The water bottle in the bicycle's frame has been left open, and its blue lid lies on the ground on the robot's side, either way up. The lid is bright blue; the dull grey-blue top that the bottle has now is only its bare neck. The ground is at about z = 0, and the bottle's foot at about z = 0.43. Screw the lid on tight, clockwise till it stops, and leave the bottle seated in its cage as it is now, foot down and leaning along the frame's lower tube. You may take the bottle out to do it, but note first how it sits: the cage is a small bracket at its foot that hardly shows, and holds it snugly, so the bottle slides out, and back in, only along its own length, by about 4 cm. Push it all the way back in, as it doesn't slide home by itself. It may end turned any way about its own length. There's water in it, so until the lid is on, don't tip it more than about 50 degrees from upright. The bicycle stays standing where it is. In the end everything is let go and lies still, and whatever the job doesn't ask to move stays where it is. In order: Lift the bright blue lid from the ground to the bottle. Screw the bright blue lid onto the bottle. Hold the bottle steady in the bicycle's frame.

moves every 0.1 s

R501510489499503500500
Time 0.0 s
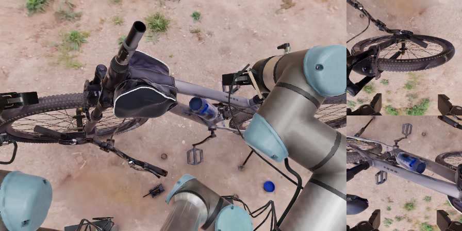C568 R553645336492588547401500484088 L410645313491587548402499482088

R502520479497506499500
R512544468494511499500
R521564461491515499500
R534582465489518500500
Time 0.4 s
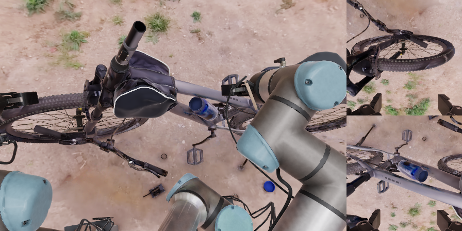C568 R555654330496590544400500491088 L410645313491587548402499482088

R544592471488519500500
R553597480488518501500
R559599486488517502500
R563599489488516503500
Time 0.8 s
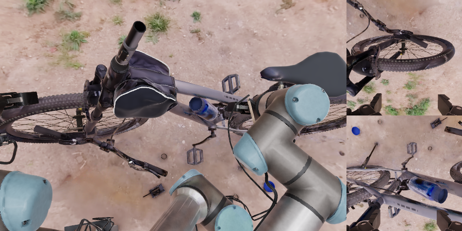C568 R567676324502594535400500506088 L410645313491587548402500482088

R565600491488515504500
R566600490488515505500
R566600489488514506500
R565600486488514506500
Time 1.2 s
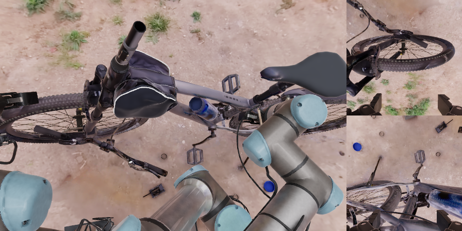C568 R582697323502596526402497518088 L410645313491587548402500482088

R564600484488514507500
R562600480489514507500
R561600478489513508500
R560600475490513508500
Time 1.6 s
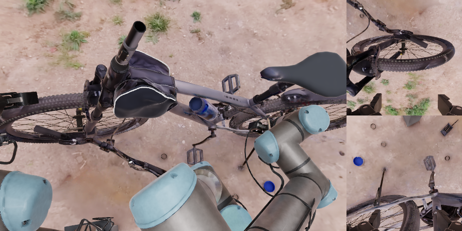C568 R599724319499599515405494531088 L410645313491587548402500482088

R559600473491514508500
R559600471491514507500
R559600470492514507500
R558600469493514506500
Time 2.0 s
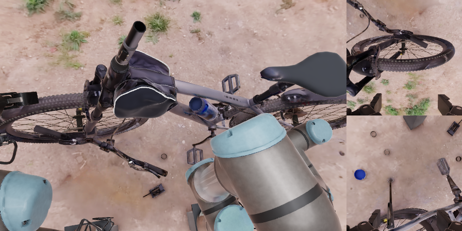C568 R614748312494599508410491542088 L410645313491587548402500482088

R558600469493514505500
R559600470494514504500
R559600470495514503500
R559600470495515502500
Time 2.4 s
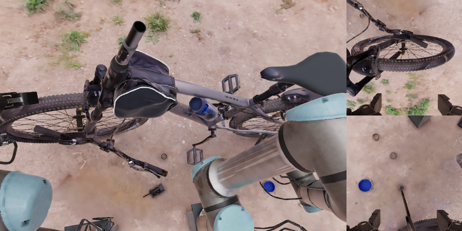C568 R628772305491599504416490553088 L410645313491587548402500482088

R559601470496515501500
R558601470496514499500
R558602470497514498500
R556603470497514497500
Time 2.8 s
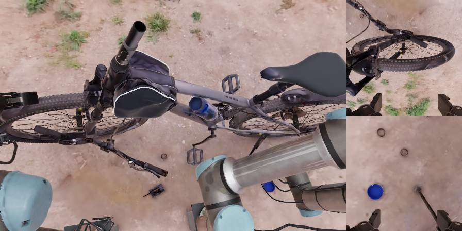C568 R641793299491600502422492562088 L410645313491587548402500482088

R555603470497514496500
R553604468498514495500
R552604467498514494500
R544592470498513494500
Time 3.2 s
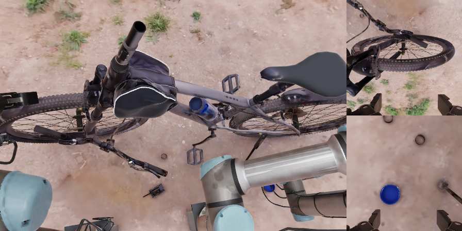C568 R656820291495600501430496571088 L410645313491587548402500482088

R537580473499511494500
R524556481499508495500
R515536487499505497500
R508520493500503498500
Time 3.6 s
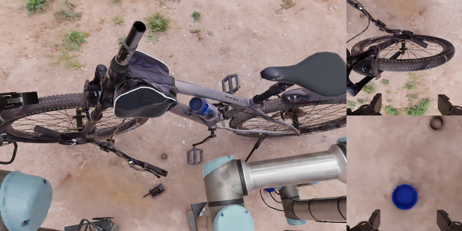C568 R663835286499600500436500576088 L410645313491587548402500482088

R504510496
R502505498
R501502499
hold
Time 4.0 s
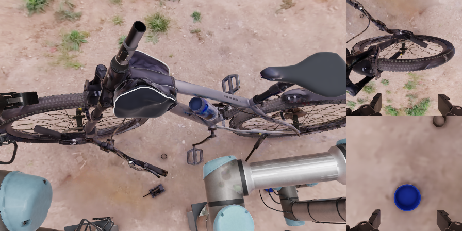C568 R664837285500600500436500577088 L410645313491587548402500482088

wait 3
R497514499499499500500
R495528498
R493542496498499500500
R492551496
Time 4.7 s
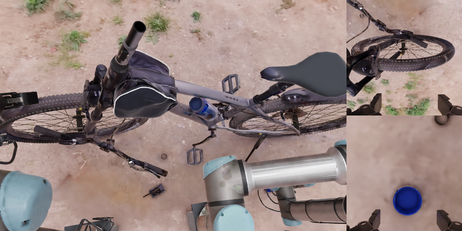C568 R663843285500600500436500577088 L410645313491587548402500482088

R494550497
R496547498
R497537499
R498528499
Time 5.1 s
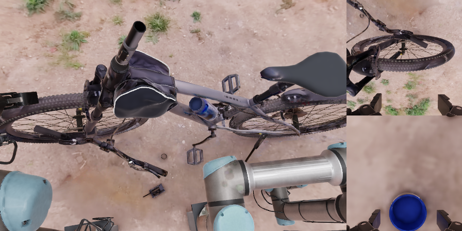C568 R662854284500600499436501577088 L410645313491587548402500482088

R499518500499500500460
R499510500499500500460
R500505500500500500460
R500502500
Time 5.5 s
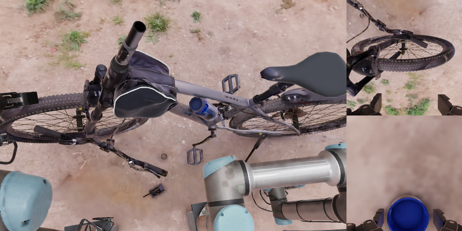C568 R662857284500600499436501577072 L410645313491587548402500482088

R500501500500500500460
R500501500500500500460
R500501500500500500460
R500500500500500500460
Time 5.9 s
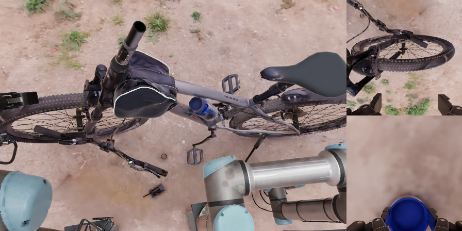C568 R662857284500600499436501577062 L410645313491587548402500482088

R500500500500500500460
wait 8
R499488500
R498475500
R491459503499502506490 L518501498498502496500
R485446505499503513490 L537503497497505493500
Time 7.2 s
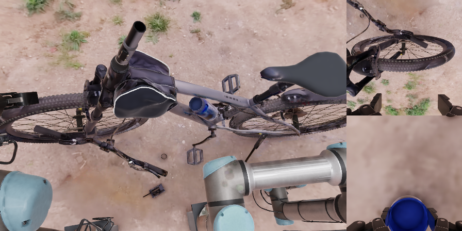C568 R661854284500600499436501577062 L410645313491587548402500482088

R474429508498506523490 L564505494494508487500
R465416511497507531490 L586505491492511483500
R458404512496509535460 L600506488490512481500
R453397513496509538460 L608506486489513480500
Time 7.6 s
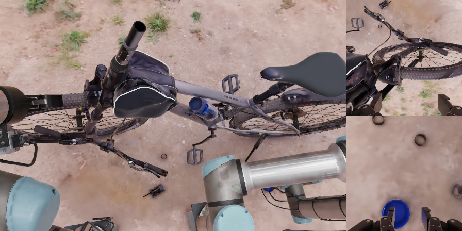C568 R654835286476597497442488581039 L429647312506590542401512490088

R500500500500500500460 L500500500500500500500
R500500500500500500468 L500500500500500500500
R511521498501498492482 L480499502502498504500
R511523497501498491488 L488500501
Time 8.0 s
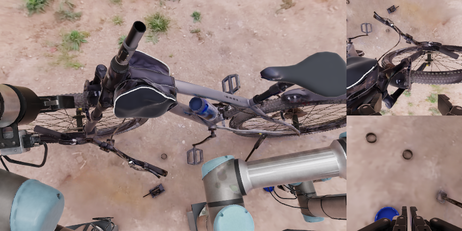C568 R651829288469595497445484582005 L433647312509591541401514491088

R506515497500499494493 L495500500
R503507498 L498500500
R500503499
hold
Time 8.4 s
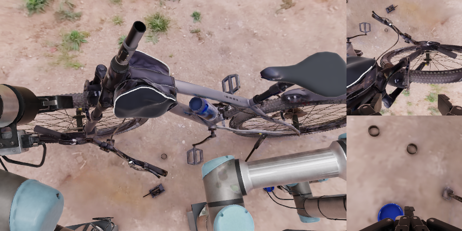C568 R653832287473596497444487582000 L433647312509591541401513491088

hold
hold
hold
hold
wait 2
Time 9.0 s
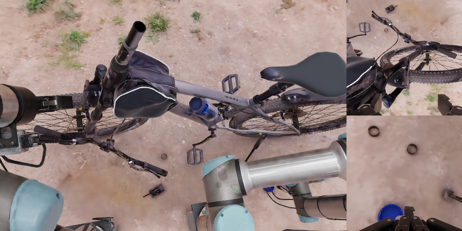C568 R652832287473596497444487582000 L432647312508591541401513491088

R505505499501498495540
R510510497501497490540
R516518495502494482540
R520525493503493476540
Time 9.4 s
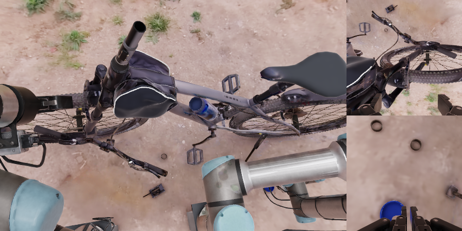C568 R654833287478597497442489581009 L432647312508591541401513491088

R520528493502493477540
R519530494502494480540
R515529495501496486540
R511527496501498491540
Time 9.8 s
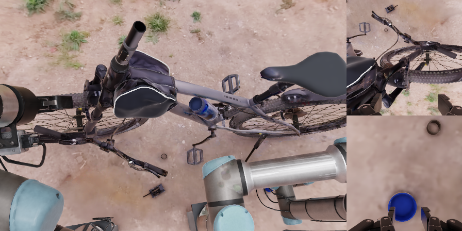C568 R659841285497600498436499577051 L432647312508591541401513491088

R509522497501499495540
R506518498500500497531
R504512498500500499517
R503507499500500499509
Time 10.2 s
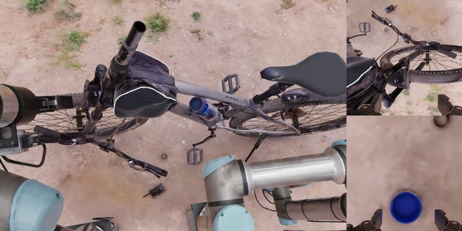C568 R660845285500600499436501577083 L432647312508591541401513491088

R502504499500500500505
R502502499
R501501499
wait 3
R501511500
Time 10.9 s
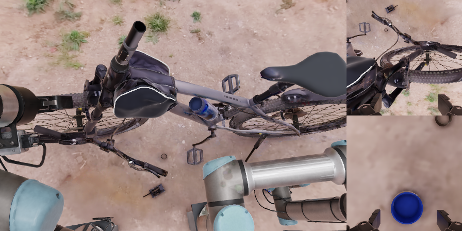C568 R660846284500600499436501577088 L432647312508591541401513491088

R501522500
R501530500
R501535500
R500531500
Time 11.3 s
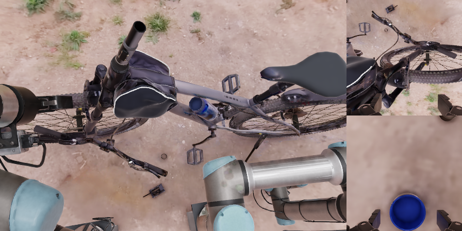C568 R661852284499600499436501577088 L432647312508591541401513491088

R500526500
R500518501500500499491
R500511501500500499491
R500506501500500499491
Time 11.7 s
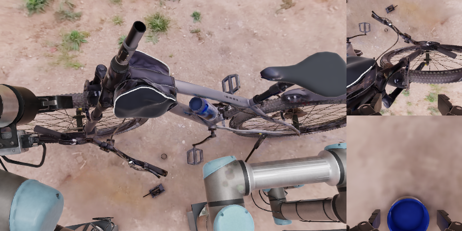C568 R660857284500600499436501577088 L432647312508591541401513491088

R500502501
hold
hold
hold
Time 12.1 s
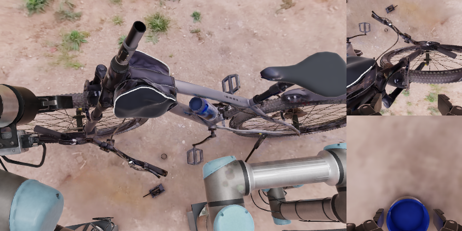C568 R660858285500600499436501577079 L432647312508591541401513491088

hold
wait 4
R500500499500500501460
R501500499500500500460
R501500500500500500460
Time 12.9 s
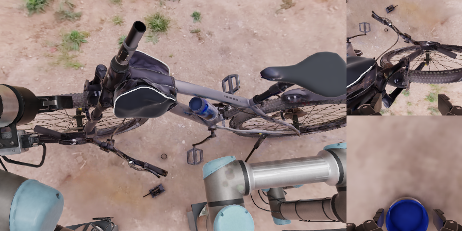C568 R660858285500600499436501577074 L432647312509591541401513491088

hold
R502500500500500500460
R501500500500500500460
R501500500500500500460
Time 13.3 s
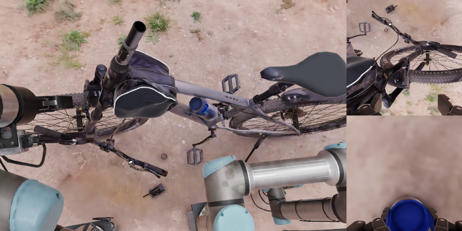C568 R660858284500600499436501577062 L432647312509591541401513491088

R501500500500500500460
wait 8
R500495500
R500490500
R498479500
R496470500
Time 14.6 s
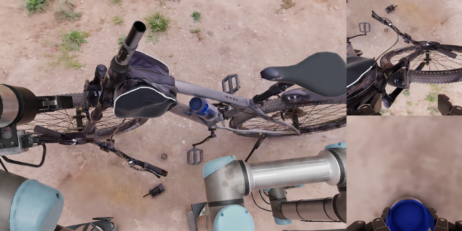C568 R661856285500600499436501577062 L432647312509591541401513491088

R489457502500501507490 L516501498498502496500
R482447505499503514490 L532501495497504493500
R472431508498506524490 L556502492494507489500
R464417511497508531490 L575502489492509487500
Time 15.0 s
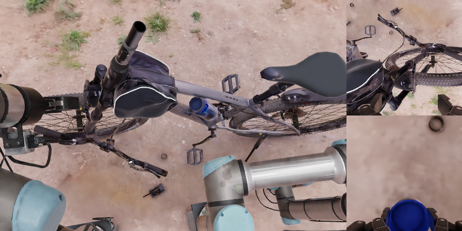C568 R657844285490599498438495578062 L439647311514591539402518493088

R457406512496509536490 L587502488490510486500
R453398513496510538490 L593502487489511485500
R451394513495510539490 L595502488488511486500
R451391513495510539490 L596501489488511486500
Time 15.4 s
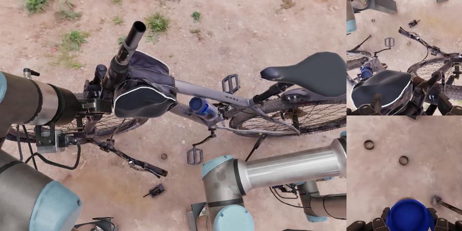C568 R648824288464593497446482583062 L458648309526592531404528499088

R453390513495510538490 L595501491489511487500
R454389513495510537490 L595501492489511488500
R454389512495510536490 L594501493489511488500
R455389512494510536490 L593501494489510489500
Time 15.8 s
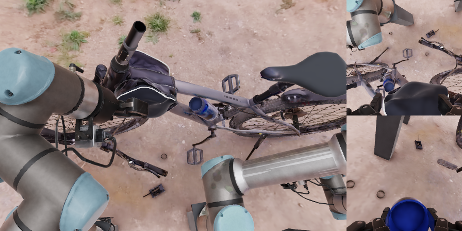C568 R636795291433574498463470588062 L483648307540590517408539505088

R456389512494510536490 L592502495490510489500
R457389513494510536490 L591503497490510490500
R458388513493510536490 L590503498491509490500
R458388513493510537490 L590504500491509490500
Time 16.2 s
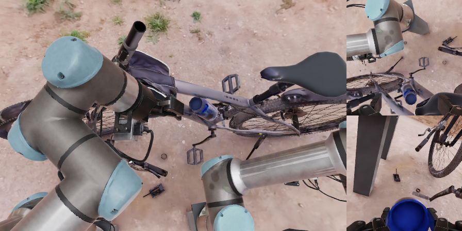C568 R625769294414551501481466592062 L505649306548587507413548509088

R459388513493509537490 L590505501492509490500
R460388514493509537490 L590506502492509490500
R462388514493508538490 L590507503493508490500
R463388514492508538490 L590507504493508490500
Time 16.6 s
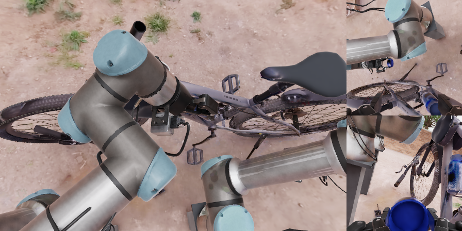C568 R615742297403522506498468595062 L526651307556583497418556511088

R465387515492508539490 L590508505493508490500
R466387515492508540490 L590509505493508490500
R468387516491507540490 L590510506494508490500
R470387516491507541490 L590511507494507490500
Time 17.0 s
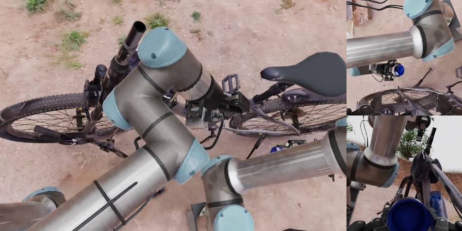C568 R607715300401490512514476596062 L548653308562578489423563513088

R472387517491506541490 L590511507494507489500
R473386517491506542490 L589512507494507489500
R475386518491505542490 L588512507494507489500
R476387518491505542490 L587511506494507489500
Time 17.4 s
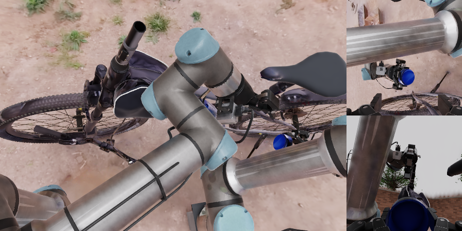C568 R600687304411458518524490597062 L569656311568571481430570514088

R480403516492504536490 L575509504495506490500
R484420514493503530490 L562507503496505492500
R490447509495502520490 L542505501497504494500
R494468506497501513490 L526503500498503496500
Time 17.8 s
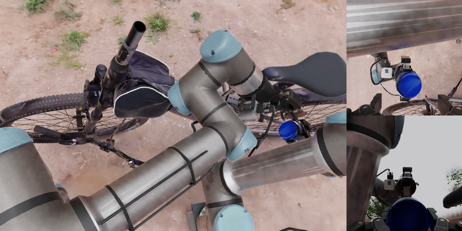C568 R596667307425438524528503596062 L585658312572566476436575514088

R497483503498501507490 L514502500
R498492502499501504490 L507500500
R499496501 L504500500
R499498501 L502499500
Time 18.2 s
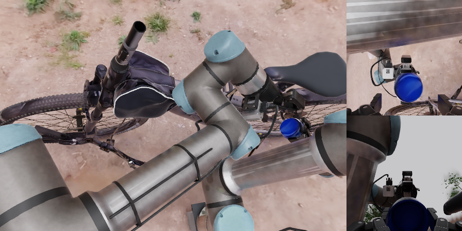C568 R595664308428435525528505596062 L587658312572564475437576514088

hold
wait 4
L506507496500499501500
L513514492501499502500
L521522490
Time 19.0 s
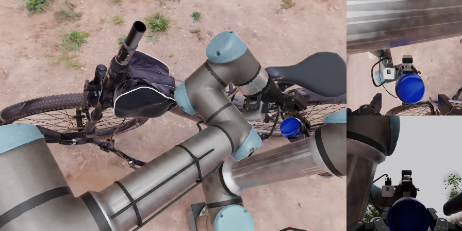C568 R595664308429435525529506596062 L589659311572564475437576515088

L526528488
L525527489
L523524490
L517519493
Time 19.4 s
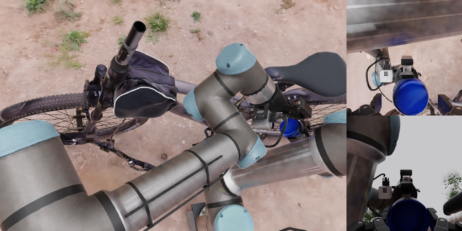C568 R595664308429435525529506596062 L595664308572565475436576515088

L512514495
L507509497500500501460
L504506499500500501460
L501504499500500501460
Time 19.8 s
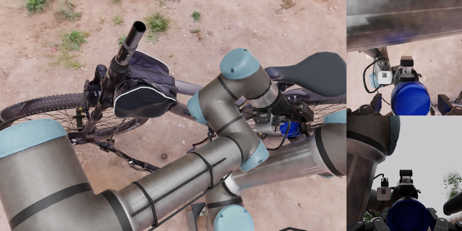C568 R595664308428435525529506596062 L597667307571565475436575515088

L500502500
L500501500500500500460
L500501500500500500460
L500500500500500500460
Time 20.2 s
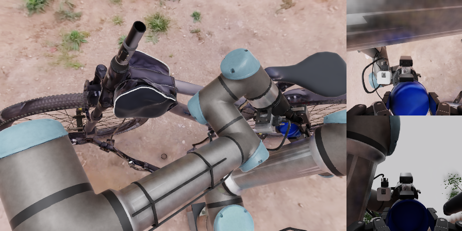C568 R595664308429435525529506596062 L597667307571566475436575515063

L500500500500500500460
L500500500500500500460
hold
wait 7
R500500500500499500526
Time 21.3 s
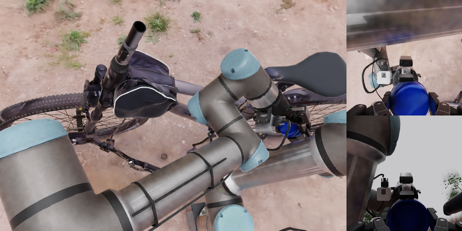C568 R595664308429435525529506596062 L597667307571566475436575515063

R500500500500499500526
R500500500500500500526
R500500500500500500526
R500500500500500500526
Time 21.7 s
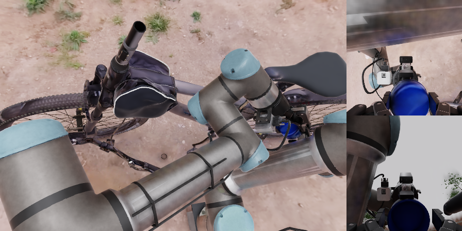C568 R595664308428435525528506596076 L597667307571566475436575515063

R500500500500500500512
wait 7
R504503499 L498499501
R507507497 L496497502
R512511496 L490491504
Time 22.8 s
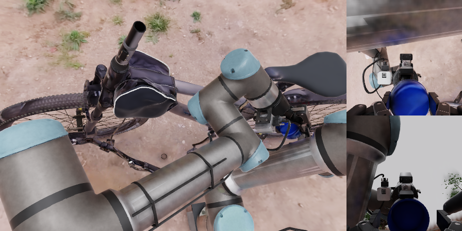C568 R595664308429435525528506596087 L597667307571566475436575515063

R516514494 L483485506
R505523498501503496500 L479488508500498502490
R493531501502506493500 L476493510500496504490
R475544510503511487500 L470503513499492508490
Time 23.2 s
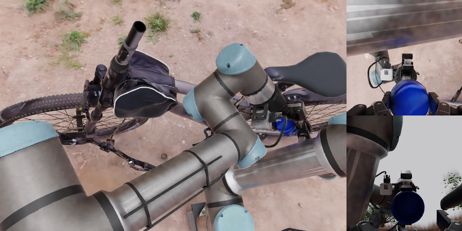C568 R597668307428436525529505595087 L593665309571566476435575515063

R460555517504515482500 L464511516499489512490
R450563523504519478500 L459516518499487515490
R444568526505521476500 L456519520499486516490
R442571525506521475500 L454520520499485517490
